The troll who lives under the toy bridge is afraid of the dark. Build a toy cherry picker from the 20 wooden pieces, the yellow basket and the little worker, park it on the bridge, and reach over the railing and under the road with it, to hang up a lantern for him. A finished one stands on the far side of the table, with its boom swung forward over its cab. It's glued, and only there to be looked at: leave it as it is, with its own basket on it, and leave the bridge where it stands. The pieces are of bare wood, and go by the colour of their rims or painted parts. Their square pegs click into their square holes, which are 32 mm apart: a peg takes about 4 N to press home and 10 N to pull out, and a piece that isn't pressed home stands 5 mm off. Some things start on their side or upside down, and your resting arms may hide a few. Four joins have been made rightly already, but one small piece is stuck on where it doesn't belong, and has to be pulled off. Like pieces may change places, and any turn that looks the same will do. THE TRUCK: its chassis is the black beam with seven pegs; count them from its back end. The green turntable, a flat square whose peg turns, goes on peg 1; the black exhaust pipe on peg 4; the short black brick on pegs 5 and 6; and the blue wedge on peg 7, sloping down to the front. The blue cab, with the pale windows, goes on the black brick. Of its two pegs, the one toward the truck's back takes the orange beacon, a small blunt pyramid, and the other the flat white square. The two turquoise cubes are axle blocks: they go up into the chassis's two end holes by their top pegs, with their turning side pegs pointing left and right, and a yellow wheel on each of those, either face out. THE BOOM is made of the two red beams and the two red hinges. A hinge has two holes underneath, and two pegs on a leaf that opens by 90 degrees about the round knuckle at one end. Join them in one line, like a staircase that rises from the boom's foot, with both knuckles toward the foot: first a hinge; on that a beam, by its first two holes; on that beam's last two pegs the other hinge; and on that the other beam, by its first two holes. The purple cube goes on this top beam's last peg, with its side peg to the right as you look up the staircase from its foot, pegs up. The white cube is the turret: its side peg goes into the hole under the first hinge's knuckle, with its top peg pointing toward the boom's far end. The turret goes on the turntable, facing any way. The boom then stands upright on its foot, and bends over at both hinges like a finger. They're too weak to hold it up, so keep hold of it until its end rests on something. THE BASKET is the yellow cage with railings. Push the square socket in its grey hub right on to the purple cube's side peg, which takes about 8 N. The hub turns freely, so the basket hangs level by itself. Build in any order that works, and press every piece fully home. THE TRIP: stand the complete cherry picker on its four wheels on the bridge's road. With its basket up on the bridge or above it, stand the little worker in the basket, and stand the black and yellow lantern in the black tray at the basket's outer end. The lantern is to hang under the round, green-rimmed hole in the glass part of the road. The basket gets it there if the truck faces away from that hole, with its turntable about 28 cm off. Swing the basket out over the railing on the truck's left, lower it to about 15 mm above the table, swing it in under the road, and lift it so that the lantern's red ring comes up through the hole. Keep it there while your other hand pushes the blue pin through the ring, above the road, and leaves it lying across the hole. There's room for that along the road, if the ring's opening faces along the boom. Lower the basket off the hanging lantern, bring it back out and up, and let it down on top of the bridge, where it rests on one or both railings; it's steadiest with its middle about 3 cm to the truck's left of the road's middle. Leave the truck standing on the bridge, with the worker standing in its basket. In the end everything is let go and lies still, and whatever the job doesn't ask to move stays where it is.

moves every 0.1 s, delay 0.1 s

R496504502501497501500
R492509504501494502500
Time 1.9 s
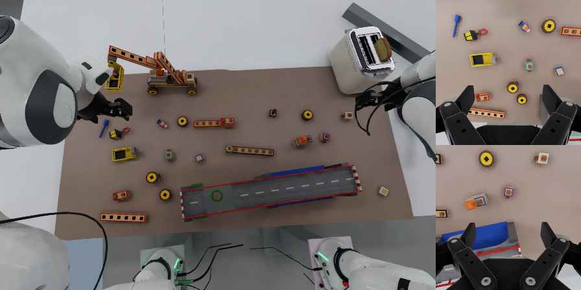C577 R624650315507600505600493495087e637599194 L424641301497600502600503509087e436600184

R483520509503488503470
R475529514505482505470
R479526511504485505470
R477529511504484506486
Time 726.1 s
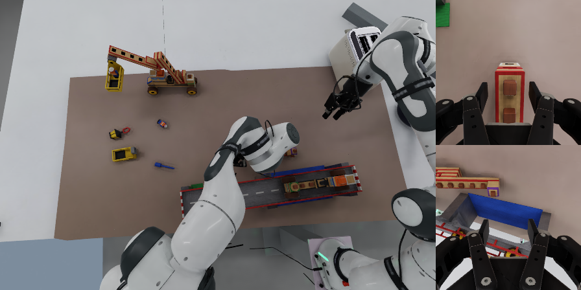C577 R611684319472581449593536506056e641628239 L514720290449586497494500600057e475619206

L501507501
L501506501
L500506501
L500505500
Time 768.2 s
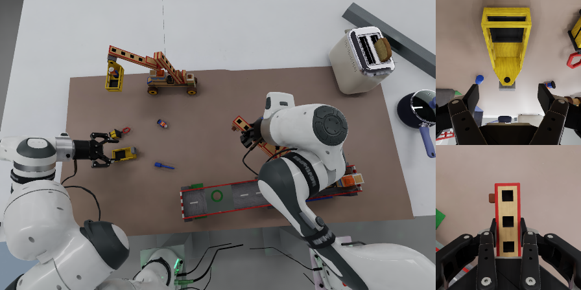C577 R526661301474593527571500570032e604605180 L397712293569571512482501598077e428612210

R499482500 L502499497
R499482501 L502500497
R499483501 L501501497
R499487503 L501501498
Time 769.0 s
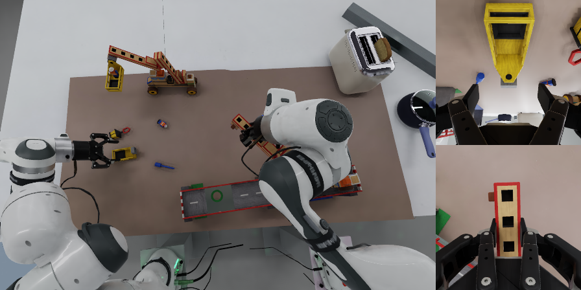C577 R525656300475593526573501569032e604605181 L398711292570570513482500598077e428611209

R502501503
R501500502
hold
hold
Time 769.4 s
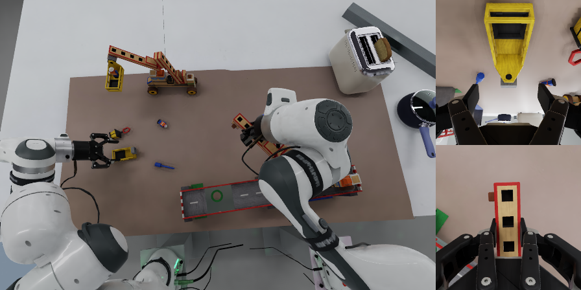C577 R526656300475593526573500569032e604605181 L398711292570570513482500598077e428611209

hold
hold
hold
hold
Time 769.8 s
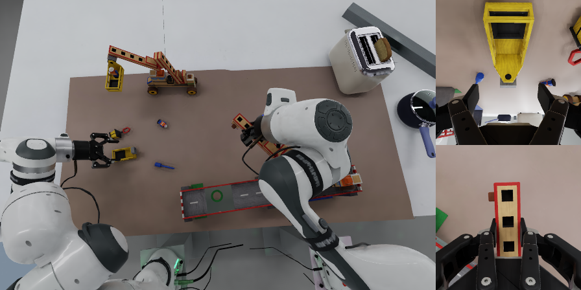C577 R526656301475593526572500569032e604605181 L398711293570570513481500598077e428611209

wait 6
L500505500
L500509500
L500518500
L500526501
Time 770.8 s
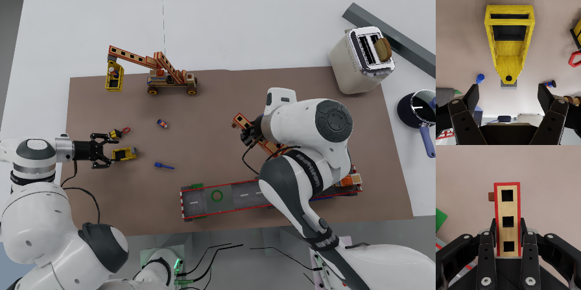C577 R525656301475593527572499569032e604605181 L398712292569571513481501598077e428611209

L500524502
L499527503
L497527505
L496528506
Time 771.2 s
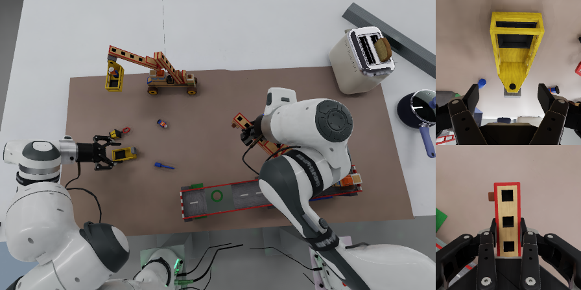C577 R526656301475593527572499569032e604605181 L398716291569572512481502598077e428611209

L496525508503501499500
L496523509503501499500
L496521510503500498500
L496521510503500498500
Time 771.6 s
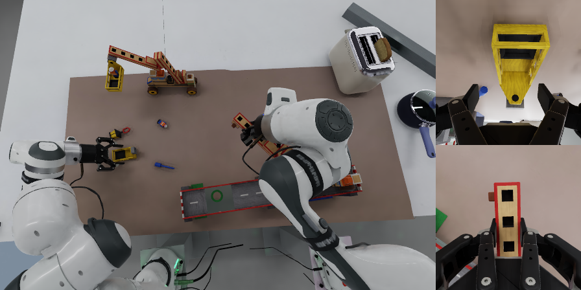C577 R526656301475593527572499569032e604605181 L398720290568572510482503598077e428612211

L496521510504499498500
L495518510504499498500
L496517510504499498500
L496516510504499498500
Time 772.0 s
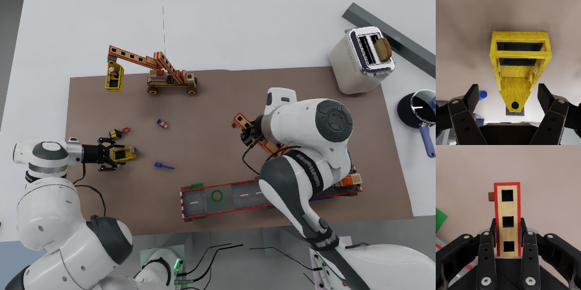C577 R526656301475593527572499569032e604605181 L399723290568573510482503598077e429613212

L496515510504499497500
L496514510503500497500
L495513509503500497500
L495512510503500498500
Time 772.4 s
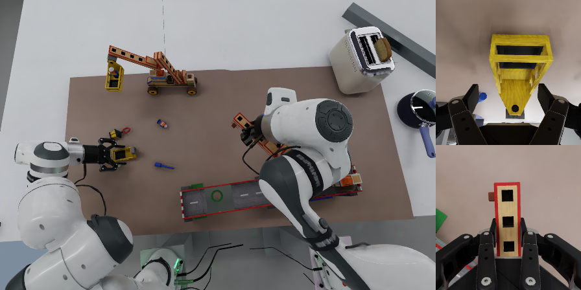C577 R526656301475593527572499569032e604605181 L399724290568573510482503598077e429614213

L495511510504500498500
L495510510504500498500
L495510509502500498500
L496508507
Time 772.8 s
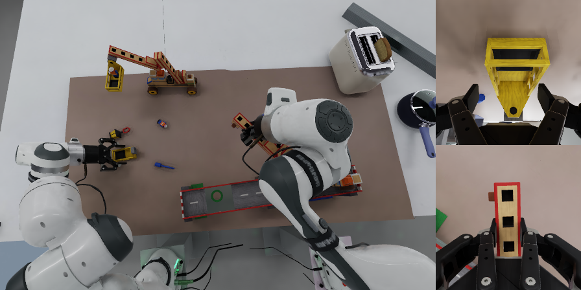C577 R525656301475593527572499569032e604605181 L399725291569572512482501598077e428614214

L498505505
L500500502
L501497500
L501495499
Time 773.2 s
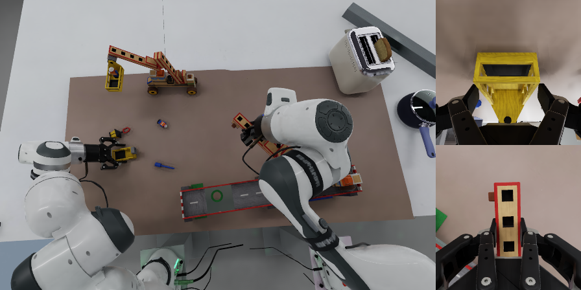C577 R526656301475593527572499569032e604605181 L397728293569571512483500598077e428617217

L501495498
L501497498
L501497498
L501497498
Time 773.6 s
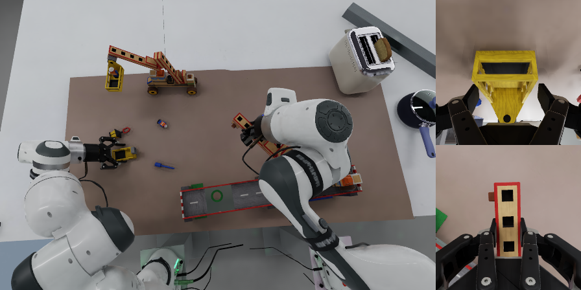C577 R525656301475593527572499569032e604605181 L397728293569571512483500599077e427617217

L501497498
L501498498
L502498498
L502498498
L502498498
L502498499
L502498499
L502498498
L502499498
L502500498
L502500499500499500460
L501501500500500501460
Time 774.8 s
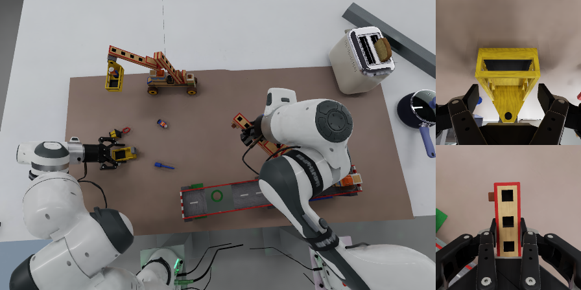C577 R525656301475593527572500569032e604605181 L397727292570570512482500598077e427617216

L500501500500500501460
L500501501500500501460
L499502501500500501460
L498502501500500501460
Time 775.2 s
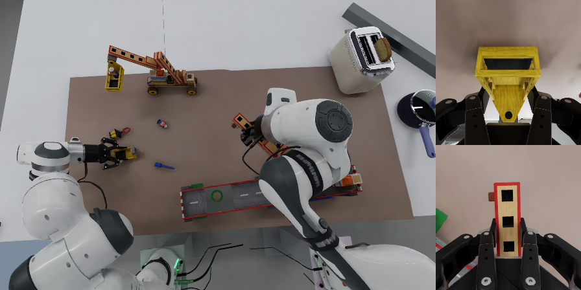C577 R525656301475593527572500569032e604605181 L398727292570570512482500598052e428616216

L498502501500500501460
L498502501
L498502501
L498502501
L498502501
L498502500
L498502500
L498502500
L498502500
L498502500
L498502500
L498502500
L498502500
L499496500
L500491500
L510479500500498500490
L522468499500497499490
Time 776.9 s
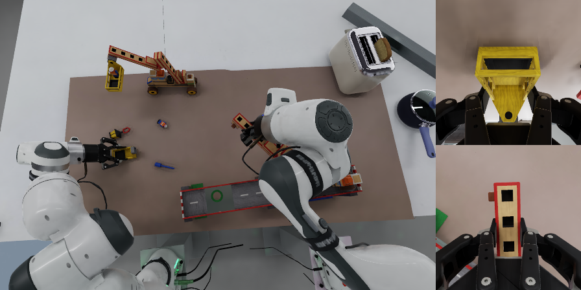C577 R525656301475593527572500569032e604605181 L397727293569571513482500598052e428616216

L537462497501496498490
L547461494501496497490
L552462490501496496490
L540471488501497496490
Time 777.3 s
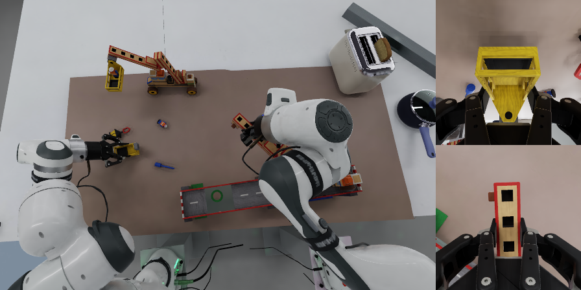C577 R525656301475593527572500569032e604605181 L405719295567572517477498597052e431611209

L540473487501497496490
L540473488501497496490
L545471489501496496490
L537474490501498496490
